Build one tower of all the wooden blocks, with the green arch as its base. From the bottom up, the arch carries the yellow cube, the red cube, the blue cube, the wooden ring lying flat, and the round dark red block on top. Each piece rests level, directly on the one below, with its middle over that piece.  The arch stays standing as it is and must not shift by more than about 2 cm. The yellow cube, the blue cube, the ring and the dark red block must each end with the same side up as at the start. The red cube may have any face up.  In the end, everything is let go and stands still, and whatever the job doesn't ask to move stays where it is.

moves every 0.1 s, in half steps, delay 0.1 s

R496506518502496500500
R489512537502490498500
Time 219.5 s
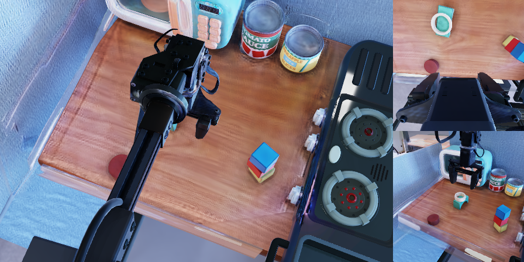C570 R493659311494600493405497532056

R485524552505482497500
R481540564505476495500
R481532546503482496500
R483538536503480496500
R487544538505476495500
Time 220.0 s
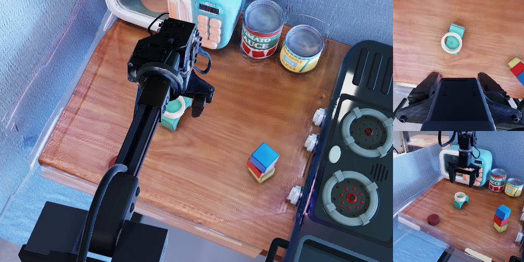C570 R491665321496600496402497520056

R485544536503480496500
R486540526503484496500
R489534519503486496500
R492528513503488496500
R492526511500490498500
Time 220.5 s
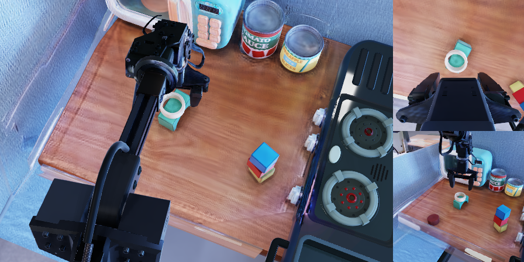C570 R490673327499600499400499508056

R493520509500492498500
R493520507500494498500
R491518507500494498500
R493520505500494498500
R493520505500492498500
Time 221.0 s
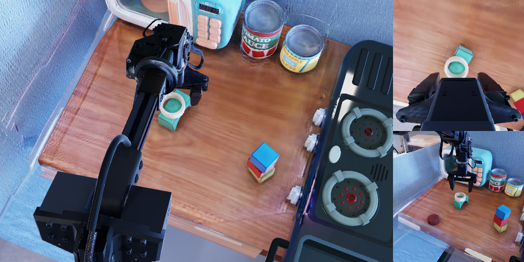C570 R490677329499600501400499506056

R494514503500494498500
R494510501
R494508503
R494506503
R494506503
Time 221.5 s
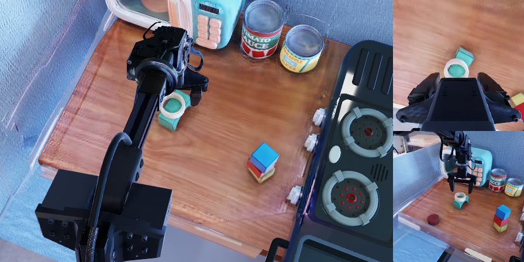C570 R490678329500600501400500504056

R494504503
R498502502
hold
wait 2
R498514500
R498528498
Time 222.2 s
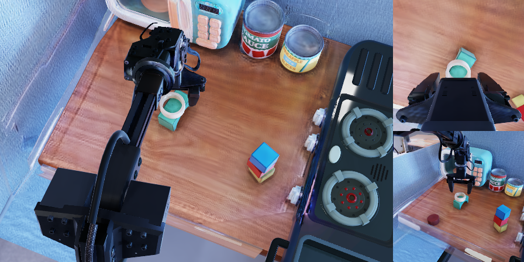C570 R489679329500600502400500503056

R499532496
R499528496
R500522498
R500518498
R500510498498500500460
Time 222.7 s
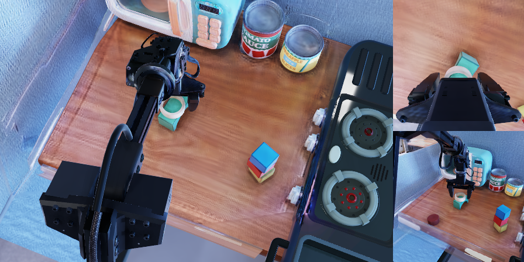C570 R489686329500600501400500503056

R501504496498500500460
R500502498500500500460
R500500498500502500460
R500500498500502500460
R500500498500500500460
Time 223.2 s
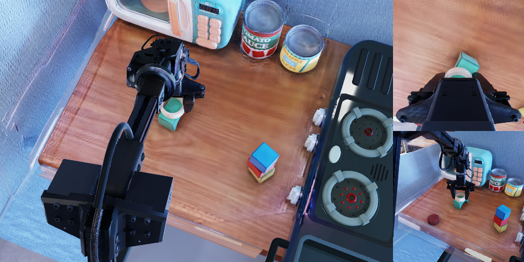C570 R489686329500600501400500503041

R501484496
R501468496
R513456478500504500490
R524452457500508500490
R534468442500510500490
R541490435500512500490
R540498447500512500490
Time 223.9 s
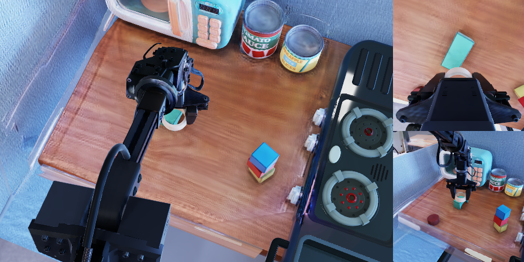C570 R492681318500600498400500506041

R531518464502510498490
R524532475504508499490
R518536474500508500490
R512520486
R509518493
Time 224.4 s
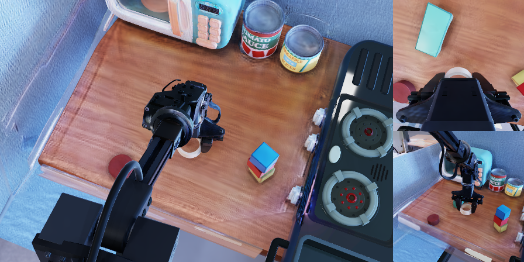C570 R496686312500600500401500512041

R508522497500504500490
R507524493
R507522493
R507516495500504500490
R506514497
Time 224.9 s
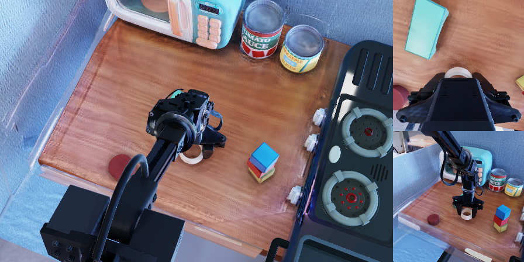C570 R497691311501600501401501513041

R506514497
R504514499
R505514497
R505508497
R504502499
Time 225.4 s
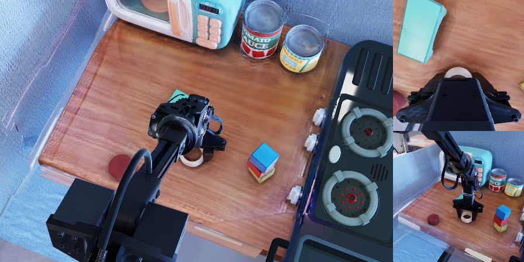C570 R497694311501600500401500513041

R506502499
R506500499
R506500499
R506500499
hold
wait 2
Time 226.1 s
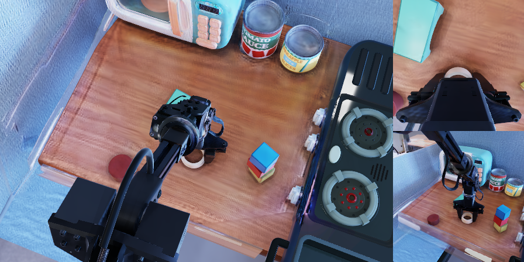C570 R498694311501600500401501514041

hold
R500500500500502500515
R500500500500502500515
R500500500500500500512
hold
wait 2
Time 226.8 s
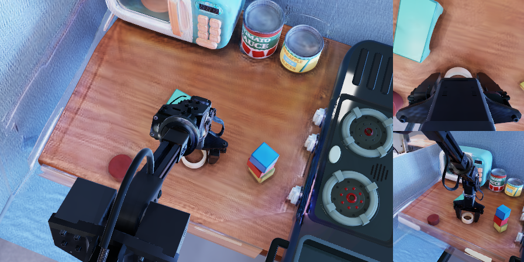C570 R498694310501600500401501514053

hold
R500482500
R500464500
R504440501500510500500
R508422501502520500500
R516412502504528499500
R522410501504532499500
R531416498504534501500
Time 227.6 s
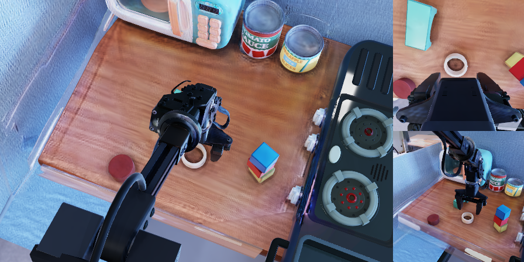C570 R500678309500600497405501531053

R537424497504534501500
R552440491504534501500
R562454489504534499500
R542474490502524500500
R540492489500520500500
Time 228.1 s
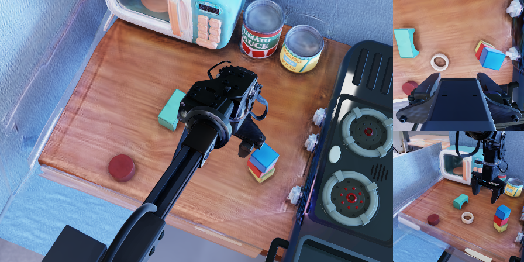C570 R512666307501600499416501554053

R544502490500520502500
R542504490500518502500
R534508491500516502500
R523514493500512502500
R521514495500510502500
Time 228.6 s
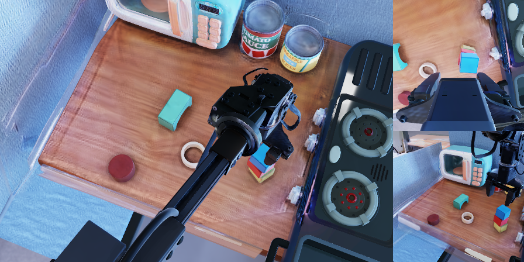C570 R520666304501600499423502564053

R516510498502510502500
R514506500502508500500
R510508501502506500500
R508510503
R508512503502506500500
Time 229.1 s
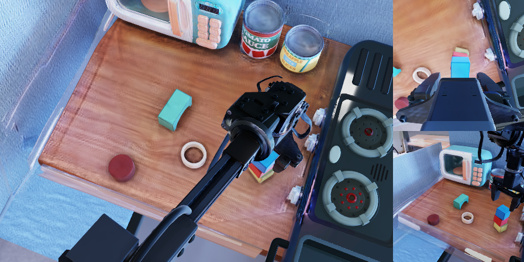C570 R523669304501600499426502568053

R506512501
R502506502
hold
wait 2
R498512500
R496526497
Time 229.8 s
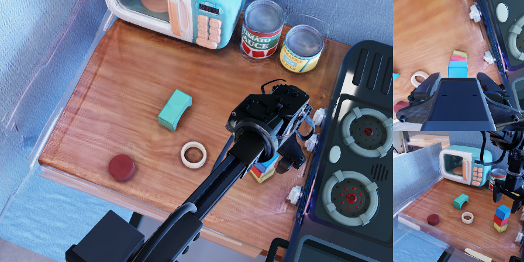C570 R525670304502600500428501569053

R494532497
R493534495497502504500
R495528495
R496524497
R496520499
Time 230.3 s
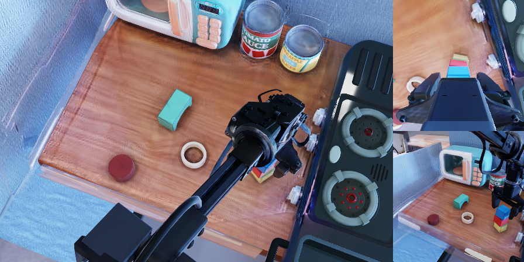C570 R524677304502600500428501569053

R496516499
R498508498500502502460
R498504498500502502460
R498502500500500502460
R496502499500500502470
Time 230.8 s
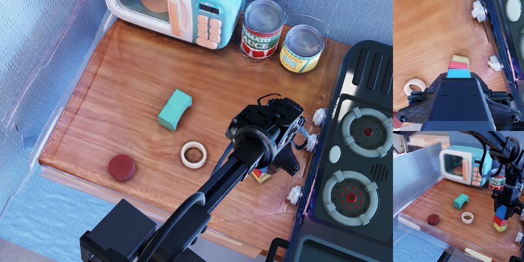C570 R524679304501600500428501569030

R496502499500500500470
R498502500500500502470
R498484502
R498466502
R483454520500488500490
R472450541500476498490
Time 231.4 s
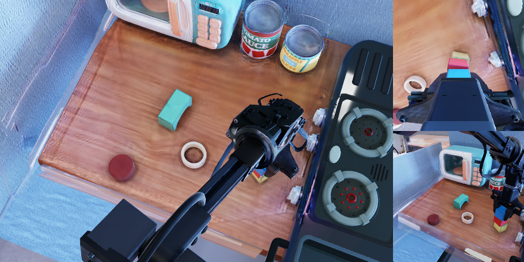C570 R523677303498600497428501570030

R464470557503468496490
R452498566502462498490
R464508541500474500490
R471528530498474500490
R473546535500466500490
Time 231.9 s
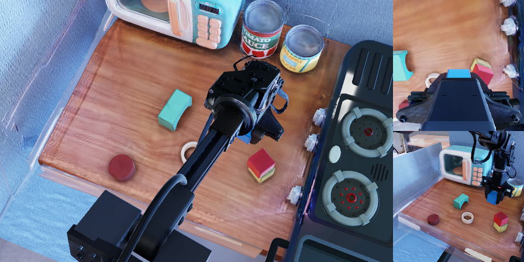C570 R516674314500600499415500553030

R480534525500476500490
R483536518498480500490
R487540518502478498490
R490538517500480498490
R490534511498482500490
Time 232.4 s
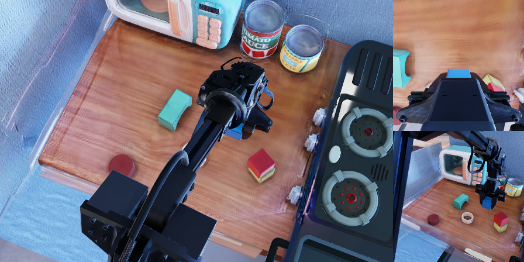C570 R513685318500600499407500537030

R491530507500486500490
R495524507500488498490
R495518505500488498490
R493514507500492500490
R495510505500494500490
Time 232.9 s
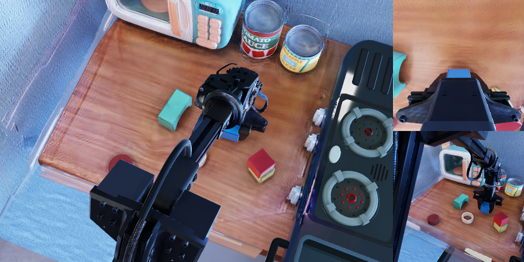C570 R513690320500600499405500530030

R497512504500494498490
R497514506502494498490
R495514505502494498490
R495508503
R496502501
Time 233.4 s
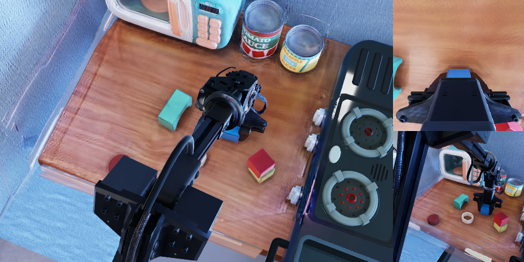C570 R513693320501600501404500529030

R496500501
R496500501
R496500501
R496500501
hold
R496500501
hold
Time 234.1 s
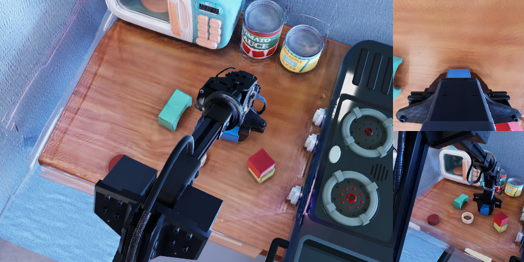C570 R513693321501600501404500528030

hold
hold
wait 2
R500500500500500500515
R500500500498500500515
R500500500498500502513
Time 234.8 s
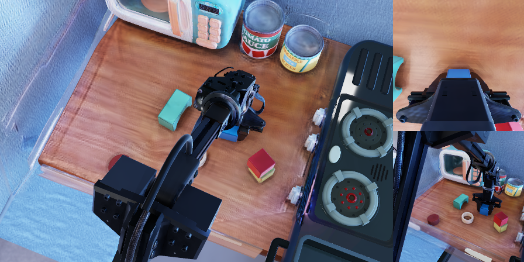C570 R512693321501600501404500527041

hold
hold
hold
hold
R500480500500500500511
R500462498500500500511
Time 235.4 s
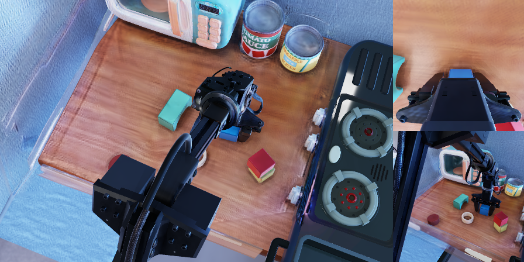C570 R511694320500600499404500527048

R504442499502508498507
R508428497502518498500
R513430492504528499500
R518440486504534499500
R523452477502538498500
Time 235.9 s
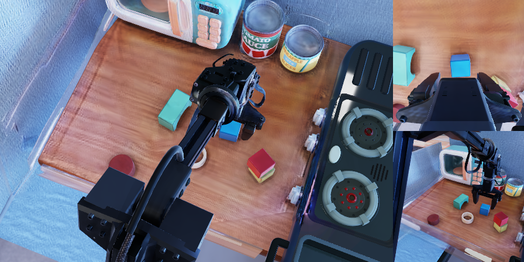C570 R512681318499600498408500540055

R528460472502540498500
R531470466502538498500
R532478460502538500500
R532486460500536500500
R530492462500532500500
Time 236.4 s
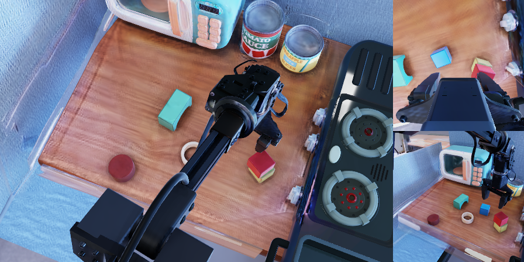C570 R519675311500600500425500566055

R522494473500522500500
R517500478500518500500
R517504482502516498500
R513506482502514500500
R512504486502514500500
